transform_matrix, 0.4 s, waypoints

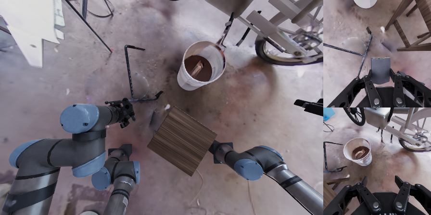R 378 -483 607, 46 -1 -89, -1 -100 0, 88. L 356 285 398, 0 -1 -100, -92 -40 0, 60. Camera 364 79 941, 4 -2 -100, -4 -100 2
right matrix: 0.887 -0.012 0.462 0.378 -0.009 -1.000 -0.010 -0.483 0.462 0.004 -0.887 0.607; gripper: 0.088
left matrix: 0.395 -0.919 -0.001 0.356 -0.919 -0.395 -0.006 0.285 0.005 0.003 -1.000 0.398; gripper: 0.060

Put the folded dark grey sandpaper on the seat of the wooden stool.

left matrix: 0.396 -0.918 -0.002 0.266 -0.918 -0.396 -0.006 0.102 0.005 0.004 -1.000 0.455; gripper: 0.035
